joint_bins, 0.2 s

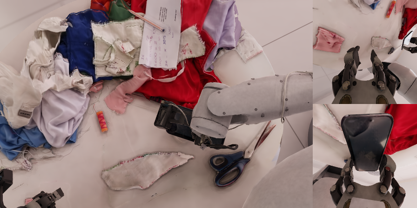R joints -48 -76 13 -89 -53 31 86, 265 1 84, -1 0 -100, 66 -75 0, 81. L joints 93 -39 -89 -79 7 -12 -69, 300 415 123, 15 -48 -87, 12 -86 50, 30. Camera 193 185 1103, 18 -11 -98, -50 -86 0

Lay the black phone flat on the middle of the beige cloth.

140 109 110 146 140 112 120 86 128 132 132 128 124 128 132 64
